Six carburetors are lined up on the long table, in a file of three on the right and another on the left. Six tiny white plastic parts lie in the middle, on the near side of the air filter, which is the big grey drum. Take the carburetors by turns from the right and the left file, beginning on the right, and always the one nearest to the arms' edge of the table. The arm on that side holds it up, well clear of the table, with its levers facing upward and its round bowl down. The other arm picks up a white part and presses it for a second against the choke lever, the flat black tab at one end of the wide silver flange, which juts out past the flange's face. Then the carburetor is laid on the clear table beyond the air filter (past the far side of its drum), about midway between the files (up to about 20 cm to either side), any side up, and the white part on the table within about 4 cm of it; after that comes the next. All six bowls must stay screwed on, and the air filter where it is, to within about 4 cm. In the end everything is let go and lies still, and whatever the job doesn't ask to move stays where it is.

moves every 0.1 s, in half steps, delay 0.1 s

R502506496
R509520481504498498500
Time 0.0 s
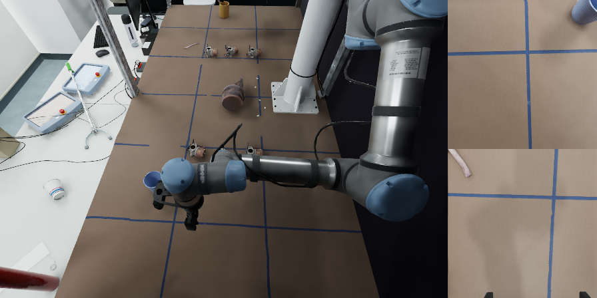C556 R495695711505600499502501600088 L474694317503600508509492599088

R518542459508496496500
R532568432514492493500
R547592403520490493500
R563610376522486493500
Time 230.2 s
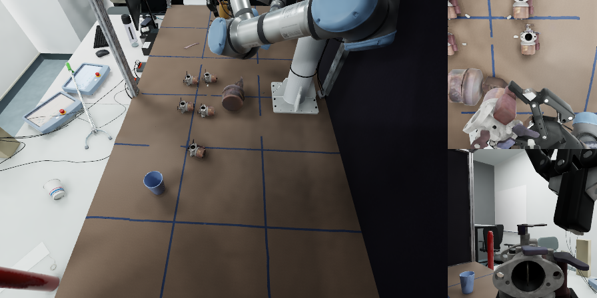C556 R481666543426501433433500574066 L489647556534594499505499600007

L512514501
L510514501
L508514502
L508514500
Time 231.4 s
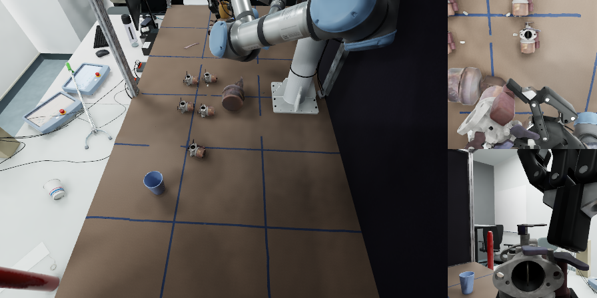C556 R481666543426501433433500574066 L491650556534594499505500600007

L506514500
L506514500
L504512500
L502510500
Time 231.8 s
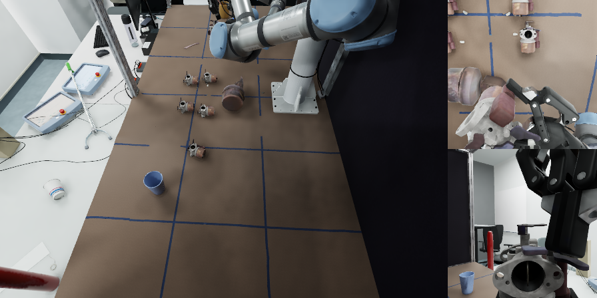C556 R481666543426501433433500574066 L492651556534594499505500600007

L502508500
L502508500
L502508498
L502506498
L502506498
L500504498
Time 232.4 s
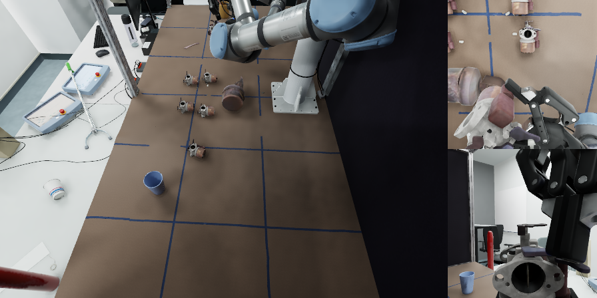C556 R481666543426501433433500574066 L492651556534594499505499600007

L500504498
hold
hold
hold
hold
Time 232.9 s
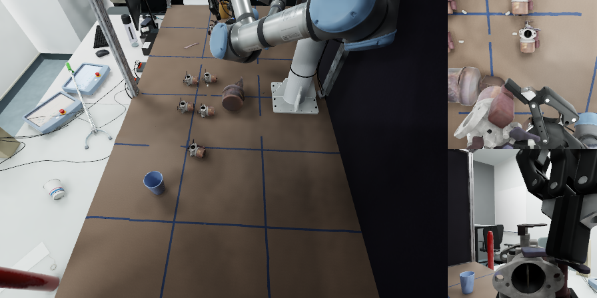C556 R482666543426501433433500574066 L492652556534594499505499600007

hold
hold
hold
hold
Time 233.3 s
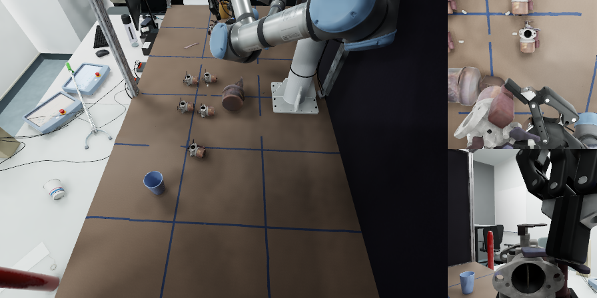C556 R482666543426501433433500574066 L492652556534594499505499600007

hold
hold
L500504498
L500504498
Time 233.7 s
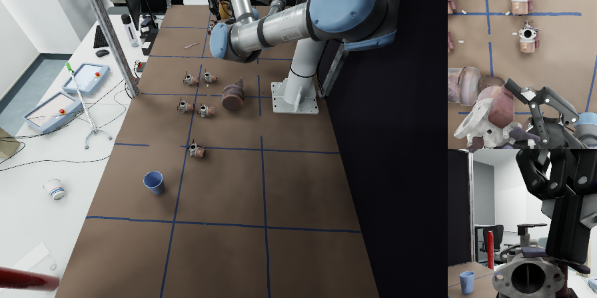C556 R481666543426501433433500574066 L492652556534594499506499600007

L498484492
L497464486
L490434461496492506493
L480404437497486514493
L473388415497480522493
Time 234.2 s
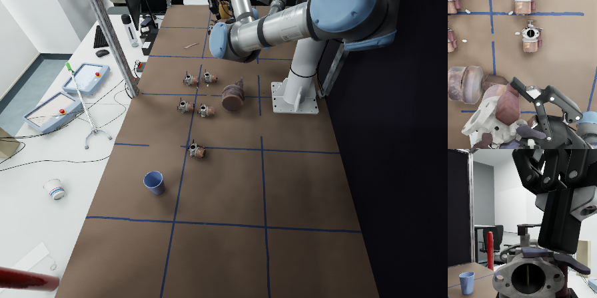C556 R481666543426500433433500574066 L492649554534594498505500600007

L468386396495474526493
L465392380494470530493
L463396370494468530493
L465408376496470530493
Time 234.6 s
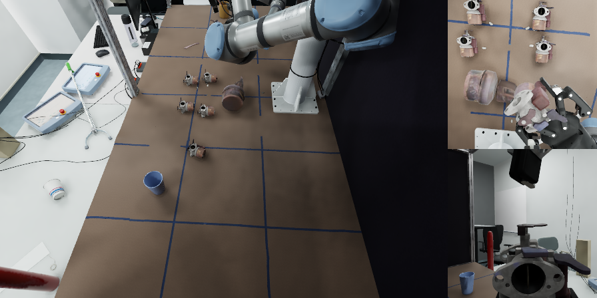C556 R481666543426500433433500574066 L488635543524597499495502600007

L465418382496472528493
L475440413497480520493
L483460441499486514493
L490478467498492508493
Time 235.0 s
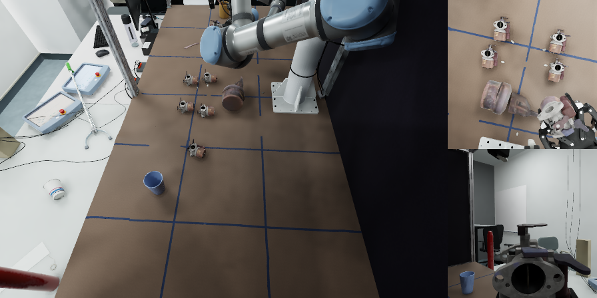C556 R481666543426501433433500574066 L485626530513599500484502599007

L495488482498496504493
L495494490
L498496494
L498498496
